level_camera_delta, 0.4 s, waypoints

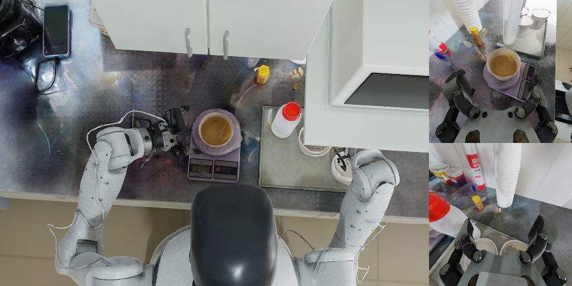R 338 1435 388, -32 26 91, 94 -1 34, 120. L -53 1492 320, 88 37 29, 30 2 -95, 120. Camera 1624, 0 98 19, 100 0 0

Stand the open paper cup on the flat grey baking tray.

L512504496498504499500
